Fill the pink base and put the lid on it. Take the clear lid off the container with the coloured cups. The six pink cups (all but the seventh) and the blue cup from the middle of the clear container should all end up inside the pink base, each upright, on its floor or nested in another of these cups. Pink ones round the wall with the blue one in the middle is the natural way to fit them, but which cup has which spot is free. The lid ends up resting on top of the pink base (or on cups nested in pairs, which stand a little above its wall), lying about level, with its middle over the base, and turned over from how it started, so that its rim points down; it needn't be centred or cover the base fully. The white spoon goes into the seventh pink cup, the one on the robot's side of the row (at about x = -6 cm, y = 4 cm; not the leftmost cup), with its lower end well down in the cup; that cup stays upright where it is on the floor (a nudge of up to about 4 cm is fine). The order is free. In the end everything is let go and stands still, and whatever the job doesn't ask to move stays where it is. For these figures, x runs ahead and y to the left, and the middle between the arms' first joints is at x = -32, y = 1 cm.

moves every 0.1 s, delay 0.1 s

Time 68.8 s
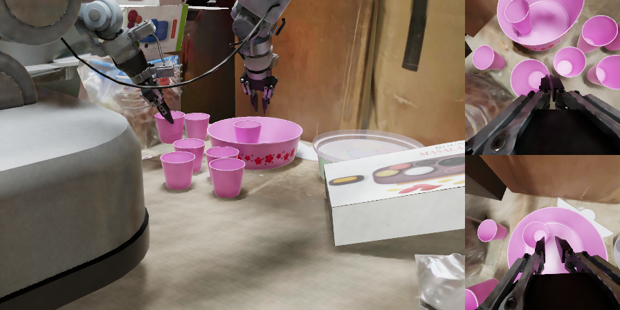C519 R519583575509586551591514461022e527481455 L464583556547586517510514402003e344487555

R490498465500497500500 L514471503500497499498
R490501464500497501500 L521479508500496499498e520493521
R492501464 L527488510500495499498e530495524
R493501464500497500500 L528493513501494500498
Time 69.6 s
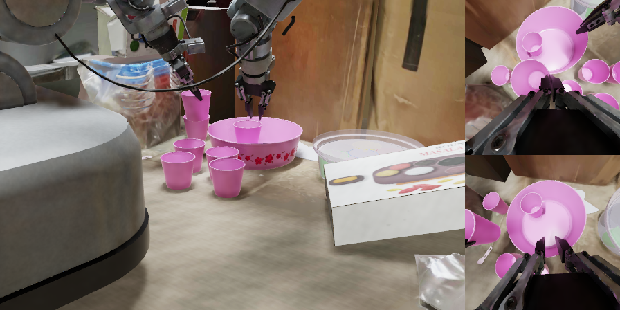C519 R514583546506586551594513468022e535476430 L483574562546586524524514404003e362489563

R492502463500497501500 L526504515500493501498
R494502463499497500500 L526503517501493501498
R491502464499497500500 L526504516501493501498e534499509
R492501464500497500500 L527503516501493501498e536496510
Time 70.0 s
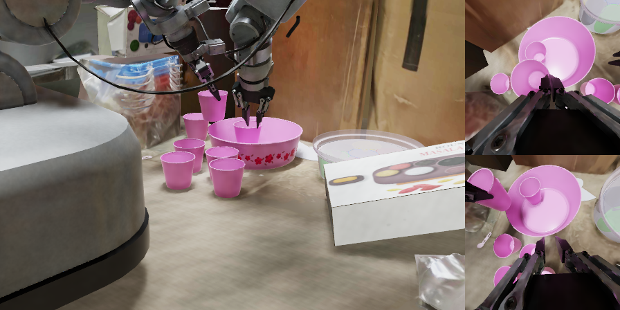C519 R511583532503586551595513472022e536473419 L495575567543586527533513407003e374492563

R492502463 L526503516501493501498
R492506463499498501500e496495471 L526503516501493501498
R492508467e495498474 L523504516501493501498e532495506
R495509471500499501500 L520502516501494500498e529489510
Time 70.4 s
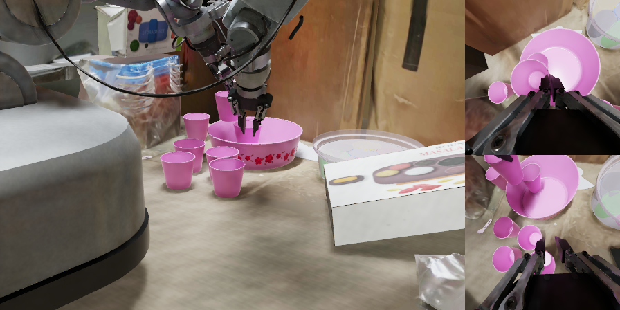C519 R509585520502586551596513475022e536470410 L505576570541586530540513409003e385493564

R495506479 L514501515502496501498
R497507482 L510502511501497502498
R497507486 L508502508500497501498e518488509
R498507488 L507501509501497501498e517484513
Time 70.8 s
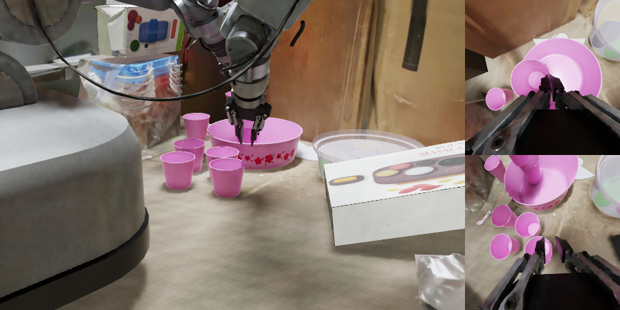C519 R507587512501586552596514476022e535469404 L511576573539586532545512412003e394491565

R498507491 L504500511502498501498
R499506492 L503501508
R500505492 L502502507501498501498e512487509
R501505492 L503501506e515484510
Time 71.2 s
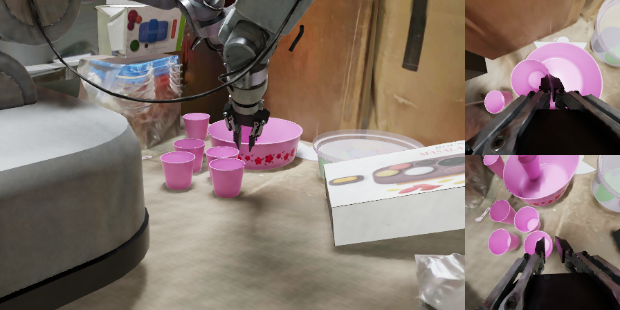C519 R506589508500586552596514476022e534469403 L515577574539586533548512413003e399488567

R501506492 L503499509502498501498
R501505494 L500501509
R501503496 L498501506
R501501498 L497500506e505490507
